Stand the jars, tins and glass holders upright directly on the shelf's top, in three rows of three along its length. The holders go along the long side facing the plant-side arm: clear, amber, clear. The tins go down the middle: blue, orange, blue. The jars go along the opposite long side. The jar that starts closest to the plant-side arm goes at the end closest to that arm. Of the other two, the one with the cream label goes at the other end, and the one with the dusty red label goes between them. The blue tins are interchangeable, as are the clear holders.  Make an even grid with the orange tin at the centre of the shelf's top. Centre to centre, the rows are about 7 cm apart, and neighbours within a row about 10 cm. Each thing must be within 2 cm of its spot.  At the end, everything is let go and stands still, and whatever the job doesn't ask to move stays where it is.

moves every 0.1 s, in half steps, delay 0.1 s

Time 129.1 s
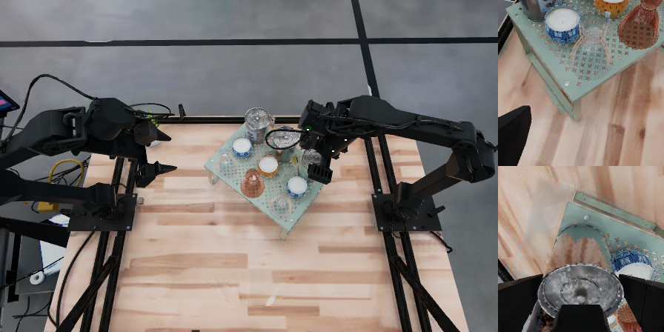C565 R542680345480598506469500405079 L449657338567572519527500404079

R504492497
R506484499
R506478497
R506478497
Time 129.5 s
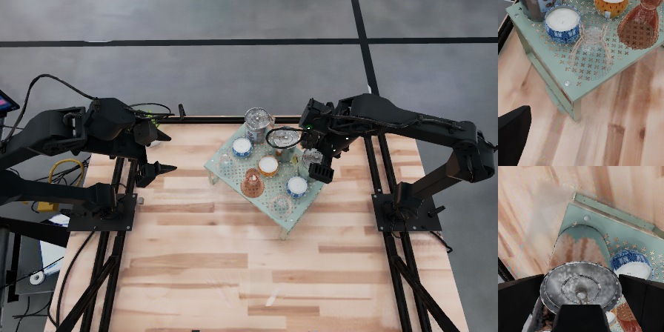C565 R543678344480598506469500405079 L449657338567572519527500404079

R507478495
R507478495
R507478493
R509478492
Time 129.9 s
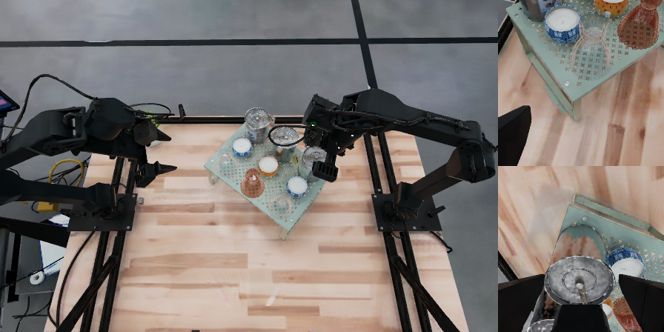C565 R544674343480598506469500405079 L449657338567572519527500404079

R510480488
R510484486
R508490489
R507494491
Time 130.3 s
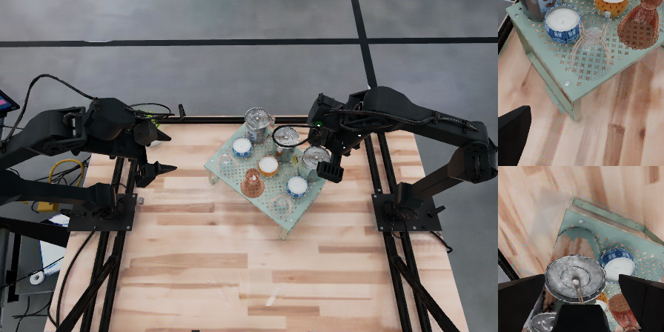C565 R546670341480598506469500405079 L449657338567572519527500404079

R505498493
R505498491
R505496493
R503498495
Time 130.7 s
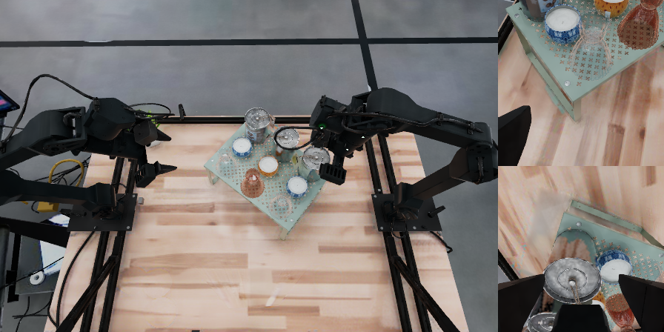C565 R547669340480598506469500405079 L449657338567572519527500404079

R503498495
R505500493
R505500493
R507500491
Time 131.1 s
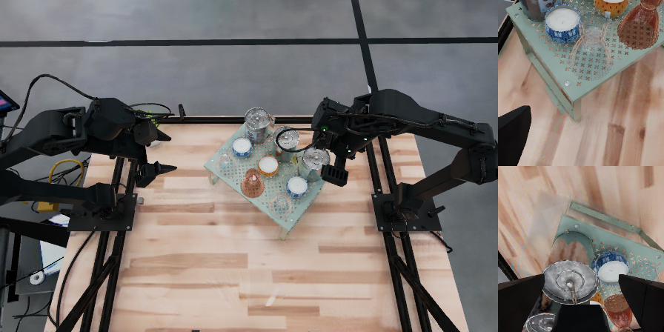C565 R548669339480598506469500405079 L449657338567572519527500404079

R505498491
R503500495
hold
hold
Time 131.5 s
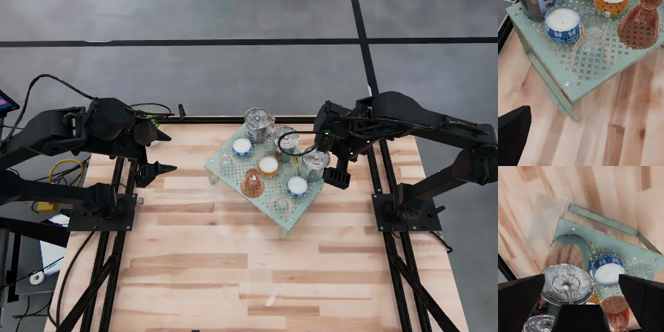C565 R549669337480598506469500405079 L449657338567572519527500404079

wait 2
R499498492498496502500
R493492471502486510500
R488486439503472518500
R490482413505460528500
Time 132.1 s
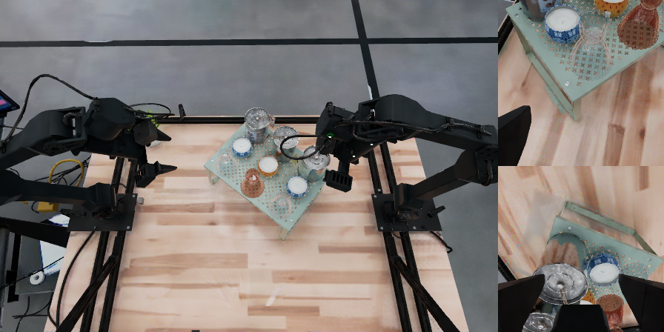C565 R548667332474596505478499403079 L449657338567572519527500404079

R495476393504452534500
R505472382500446538500
R518472375496442539500
R529470382494444539500
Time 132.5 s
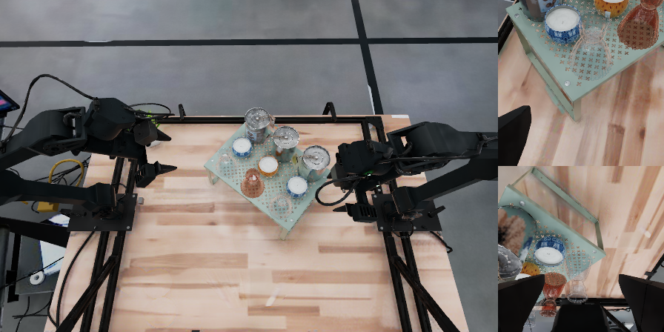C565 R548663312453588494510499400079 L449657338567572519527500404079

R537472395492448536500
R540474412491456530500
R536482435491466522500
R524490462494478513500
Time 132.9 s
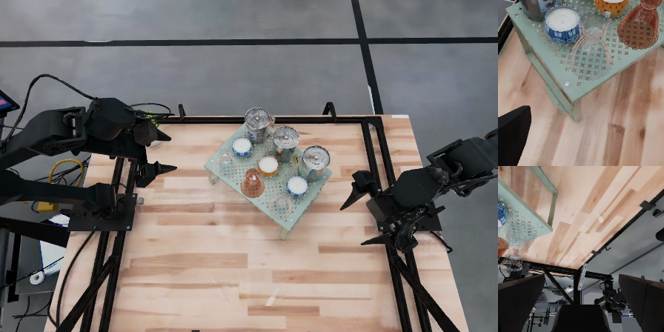C565 R555657292439574471543499410080 L449657338567572519527500404079

R510496484499490506500
R504500497
hold
hold
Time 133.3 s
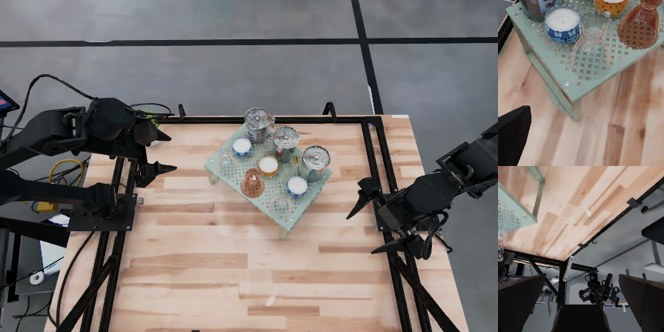C565 R557656288439571465549500413080 L449657338567572519527500404079

hold
hold
hold
hold
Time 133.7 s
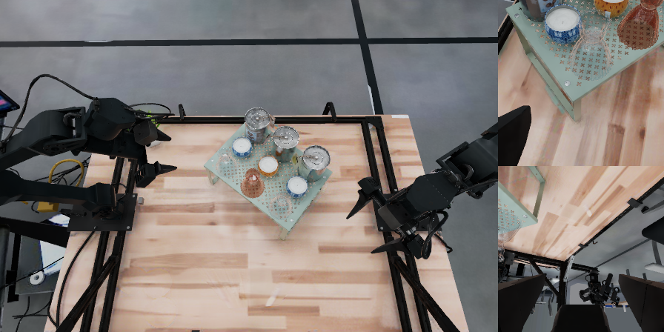C565 R557656288438571465549500413080 L449657338567572519527500404079

hold
hold
hold
hold
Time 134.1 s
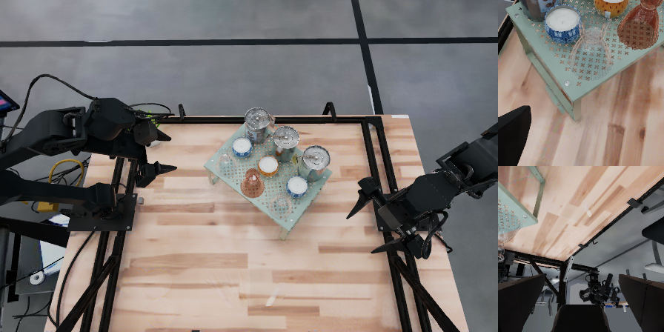C565 R557656288439571466549500413080 L449657338567572519527500404079

hold
hold
hold
hold
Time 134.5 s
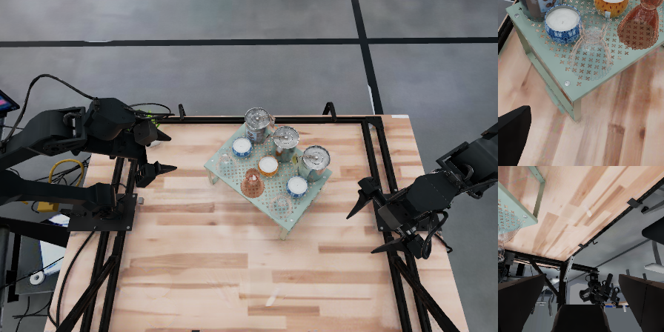C565 R557656288439571466549500413080 L449657338567572519527500404079

done
